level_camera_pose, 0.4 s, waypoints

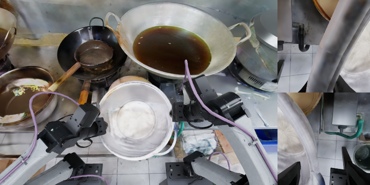R 172 568 287, -22 91 36, 98 20 7, 56. L -134 658 272, 34 81 47, 91 -41 5, 17. Camera 856, 2 83 56, 100 -3 0
R543642322478591536598520507056 L466664318534581547591459505017

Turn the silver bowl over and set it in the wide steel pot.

R548640323481589542598522498056 L466665318534581547591459505000
